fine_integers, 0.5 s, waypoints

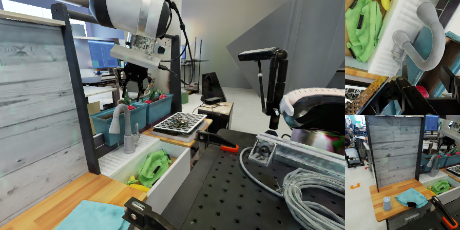R 652 -186 243, 34 -2 -94, 83 48 29, 46. Camera 220 266 373, 47 -83 -31, -87 -50 0
65202,-18591,24268,14425,24295,2290,4648

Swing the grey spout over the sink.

67200,-14458,21239,13973,24296,2681,4581
